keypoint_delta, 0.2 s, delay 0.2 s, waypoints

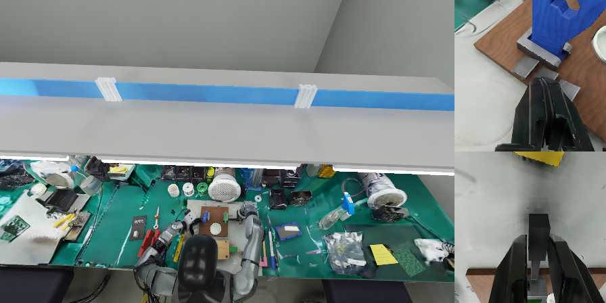R 93 1067 386, -18 98 -1, -2 -1 -100, 14. L -136 1065 377, 68 56 47, 57 0 -82, 0. Camera 1090, 2 76 64, 100 -2 0

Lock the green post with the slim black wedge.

R500493504501499493502501520 L500502499499502498499502498
